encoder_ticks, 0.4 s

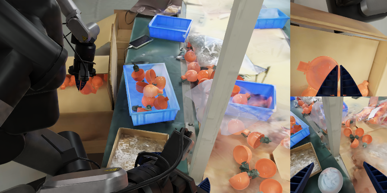R joints 47 -37 -46 -125 75 -59 33, 241 -405 259, 74 33 -59, 41 -91 0, 102. L joints -47 73 -90 -101 -98 -52 -28, 161 318 0, -32 -7 -94, -93 19 30, 4. Camera 14 -645 774, 34 66 -67, 89 -46 0
2579,1632,1521,627,2906,1380,2424,102,1515,2882,1026,898,934,1460,1731,4

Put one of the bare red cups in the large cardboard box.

2579,1632,1521,627,2906,1380,2424,102,1609,2793,1020,1005,876,1524,1796,0
